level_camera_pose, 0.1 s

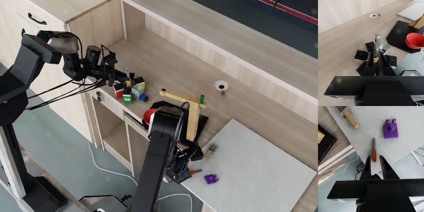R 108 1046 589, 54 83 15, 28 -1 -96, 23. L -141 975 1017, 92 38 11, 12 1 -99, 12. Camera 1073, 0 75 66, 100 0 0
R527762397554583515528499404023 L465744504592538511512501401012

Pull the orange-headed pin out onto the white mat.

R526758397555582516528500404024 L465744504592539511512500401028
